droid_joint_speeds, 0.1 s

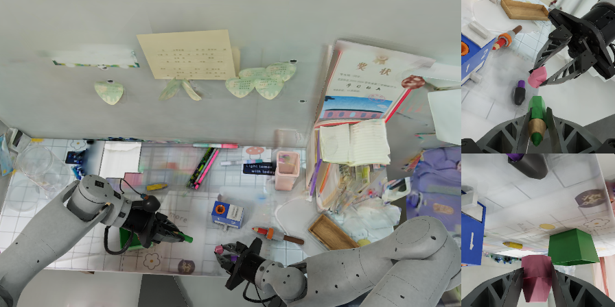R joints -2 -48 -61 -127 -114 18 34, 274 17 103, 43 72 -54, -85 53 3, 23. L joints 52 -21 -28 -101 -53 30 -63, 295 117 165, -19 -80 -56, -84 -16 51, 15. Camera 66 -32 1227, 41 2 -91, 4 -100 -1

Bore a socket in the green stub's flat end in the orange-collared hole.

[-0.31, -0.55, 0.32, 0.31, 0.26, -0.21, 0.14, 0.90, 0.00, 0.00, 0.00, 0.00, 0.00, 0.00, 0.00, 1.00]
